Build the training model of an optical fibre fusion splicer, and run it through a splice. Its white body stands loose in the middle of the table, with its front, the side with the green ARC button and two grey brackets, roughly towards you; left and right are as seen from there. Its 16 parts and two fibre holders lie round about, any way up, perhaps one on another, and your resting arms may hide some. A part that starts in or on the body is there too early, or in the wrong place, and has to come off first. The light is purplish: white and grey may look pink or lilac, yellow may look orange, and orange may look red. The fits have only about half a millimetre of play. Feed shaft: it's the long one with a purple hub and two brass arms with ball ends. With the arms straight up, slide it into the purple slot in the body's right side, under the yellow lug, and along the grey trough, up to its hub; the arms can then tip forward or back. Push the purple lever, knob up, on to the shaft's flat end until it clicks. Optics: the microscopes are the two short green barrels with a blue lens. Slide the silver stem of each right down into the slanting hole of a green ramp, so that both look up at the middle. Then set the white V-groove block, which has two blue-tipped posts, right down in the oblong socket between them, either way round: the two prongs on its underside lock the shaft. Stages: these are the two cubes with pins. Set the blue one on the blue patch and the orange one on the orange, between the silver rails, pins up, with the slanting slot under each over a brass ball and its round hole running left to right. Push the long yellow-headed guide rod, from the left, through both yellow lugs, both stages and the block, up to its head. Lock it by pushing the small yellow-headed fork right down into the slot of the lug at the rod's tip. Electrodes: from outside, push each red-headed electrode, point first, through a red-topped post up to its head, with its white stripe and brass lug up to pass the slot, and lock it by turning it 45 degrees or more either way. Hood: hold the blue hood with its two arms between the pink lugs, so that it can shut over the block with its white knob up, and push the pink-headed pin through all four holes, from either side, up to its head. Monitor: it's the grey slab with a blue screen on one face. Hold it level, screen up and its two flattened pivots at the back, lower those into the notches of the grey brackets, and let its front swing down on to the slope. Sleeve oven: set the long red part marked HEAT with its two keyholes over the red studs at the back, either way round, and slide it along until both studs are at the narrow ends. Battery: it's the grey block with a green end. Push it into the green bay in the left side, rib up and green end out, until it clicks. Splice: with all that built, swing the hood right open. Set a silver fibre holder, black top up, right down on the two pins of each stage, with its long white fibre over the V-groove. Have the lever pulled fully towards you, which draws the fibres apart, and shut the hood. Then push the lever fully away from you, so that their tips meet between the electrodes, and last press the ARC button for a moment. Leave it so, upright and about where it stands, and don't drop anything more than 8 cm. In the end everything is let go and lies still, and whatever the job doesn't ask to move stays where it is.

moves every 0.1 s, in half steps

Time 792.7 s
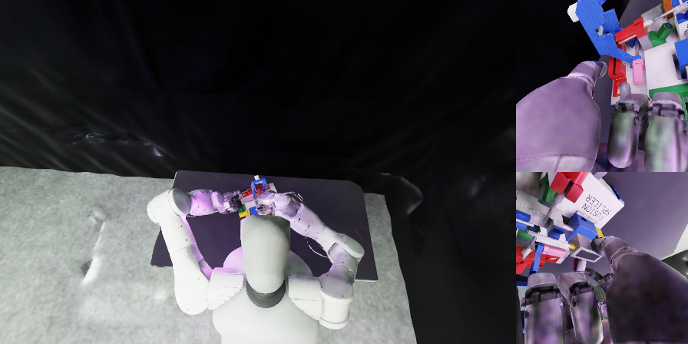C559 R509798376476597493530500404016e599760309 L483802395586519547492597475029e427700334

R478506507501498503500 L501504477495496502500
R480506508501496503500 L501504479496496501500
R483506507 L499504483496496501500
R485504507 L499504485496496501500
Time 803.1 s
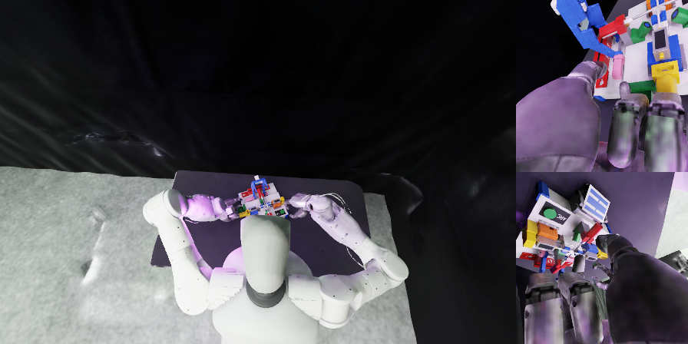C559 R547782365474596491532500405027e627740289 L483803387583525551491594468029e425698332

R513500513e503488503
R511500512
R509500510
R508502509
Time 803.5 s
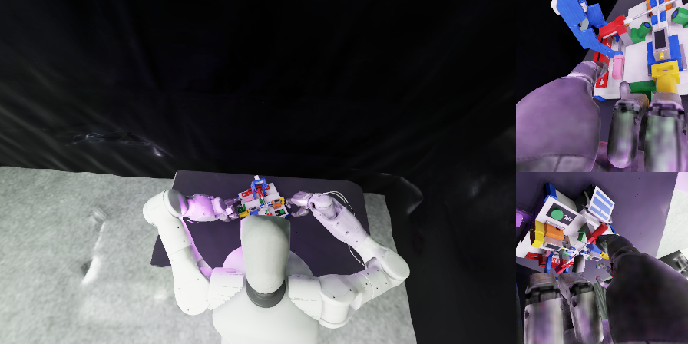C559 R549782367474596491532500405027e628739289 L483803387583525551491594468029e425698332

R508500509
R506500506501498498500
R504500506
R504500506
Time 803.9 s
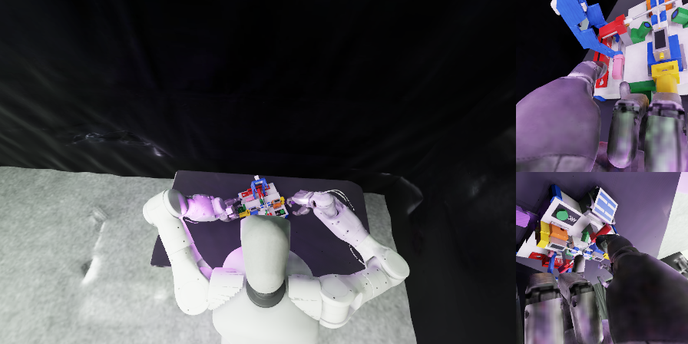C559 R551782369475597492532500405027e627739290 L483803387583525551491594468029e425698332

R504502506
R504502506
R504500506
R504500506
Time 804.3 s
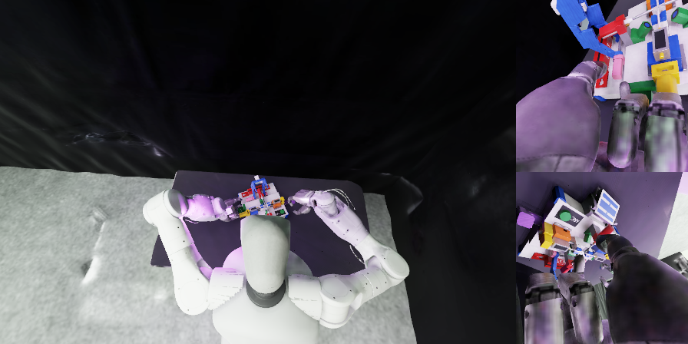C559 R552783370475597491532500405027e627738290 L483803387583525551491594468029e425698332

R504500506
R504500506
R502500505
R502500505
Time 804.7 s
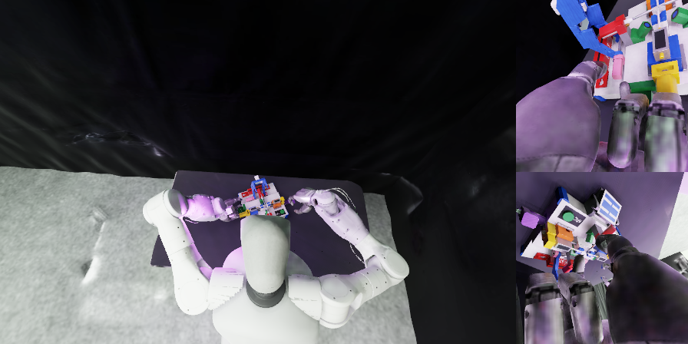C559 R553783371475597491532500405027e627738290 L483803387583525551491594468029e425698332

R504500506
R505500504
hold
hold
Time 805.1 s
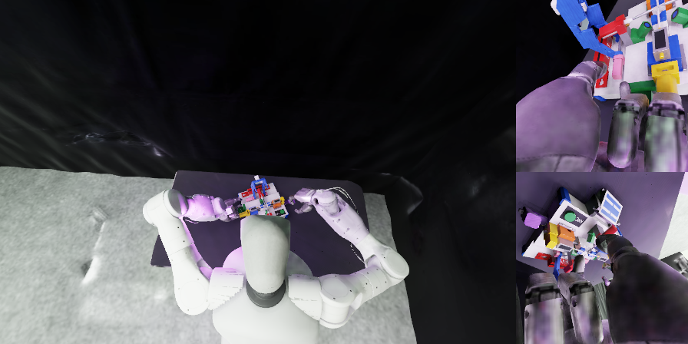C559 R554783372475597491533500405027e627738291 L483803387583525551491594468029e425697332

hold
hold
L503488503507510504540
L504478506514520509540
L506478506513518506532
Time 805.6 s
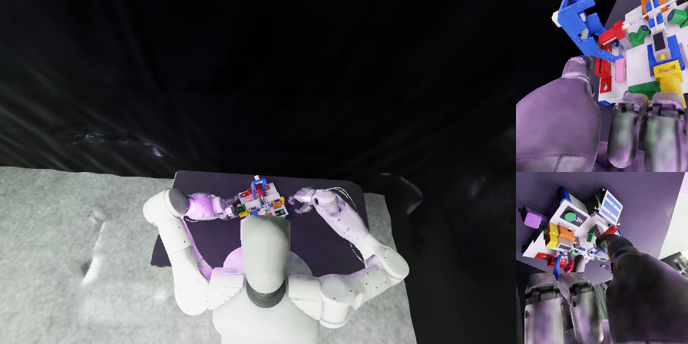C559 R554783372475597491533500405027e627738291 L484801387585525546486595474066e426696332

L506478506513518506518
L506474506516522510508
L507476504514518509500
L506478506513518506500
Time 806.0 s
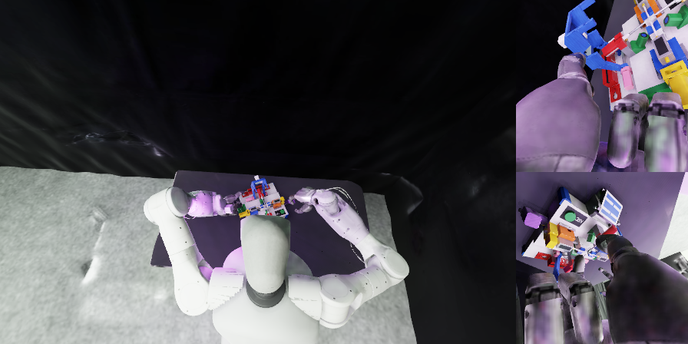C559 R554783372475597491533500405027e627738291 L485796389590526535476596488083e428691331

L508476507515522507500
L507478504514518509500
L506476506514518509500e500488494
L508474507516524510500e500488494
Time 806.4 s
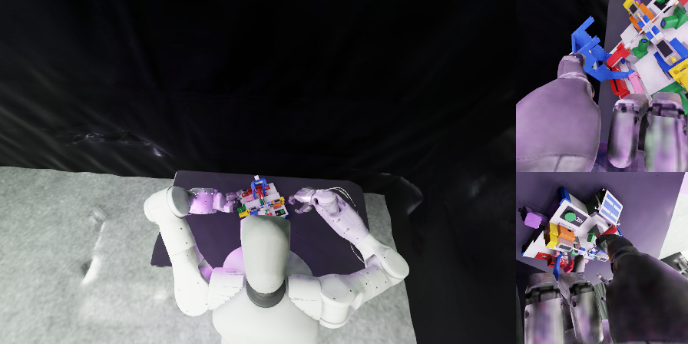C559 R554783372475597491533500405027e627738291 L487791390593529525470595501083e429689330

L504480506513518506500
L506480506512518508500
L508476507518524510500
L507482504513518506500
